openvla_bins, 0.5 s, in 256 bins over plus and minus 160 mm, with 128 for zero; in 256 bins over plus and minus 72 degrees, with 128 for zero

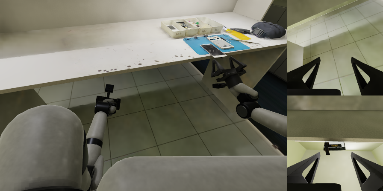R 370 -163 598, -22 -92 32, -97 17 -17, 89. L -214 38 808, -13 -10 99, 98 14 14, 89. Base. Camera 318, 0 -69 -72

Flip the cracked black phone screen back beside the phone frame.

126 118 136 129 129 128 255 128 128 128 128 128 128 253 128 128 128
